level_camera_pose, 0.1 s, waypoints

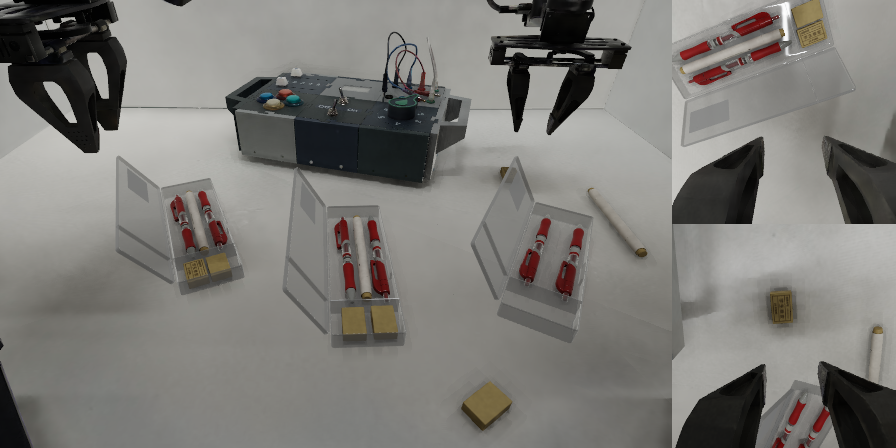R 270 213 521, 2 100 0, 98 -2 -20, 37. L -221 139 349, 0 100 1, 4 1 -100, 39. Camera 312, 0 59 81, 100 0 0
R567553380502600500598498480037 L445535337500600501504501400039

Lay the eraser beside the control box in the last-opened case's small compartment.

R567557385501600501598499482039
